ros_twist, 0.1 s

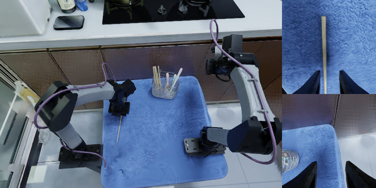R 298 -350 254, 58 -8 -81, -13 -99 0, 35. L 180 105 46, -4 -2 -100, -13 -99 2, 23. Camera -186 10 840, 53 -2 -85, -6 -100 -1

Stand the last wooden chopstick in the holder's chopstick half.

right_twist: {linear: {x: 0.000, y: 0.000, z: 0.000}, angular: {x: 0.00, y: 0.00, z: 0.00}}
right_gripper: {position: 0.035}
left_twist: {linear: {x: 0.138, y: -0.022, z: -0.055}, angular: {x: 0.06, y: 0.84, z: -0.05}}
left_gripper: {position: 0.026}
